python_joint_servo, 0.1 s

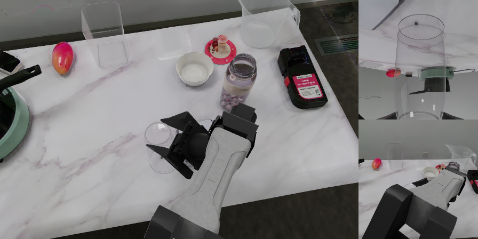R joints -56 82 58 -69 -51 88, 258 -93 182, 63 46 -62, -58 81 2, 66. Camera -7 -1 804, 39 -22 -89, -49 -87 0
arm.servo_j([-0.972, 1.423, 1.019, -1.209, -0.898, 1.537])
arm.gripper.move(0.066)

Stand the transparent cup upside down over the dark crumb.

arm.servo_j([-0.973, 1.449, 0.973, -1.149, -0.979, 1.511])
arm.gripper.move(0.026)
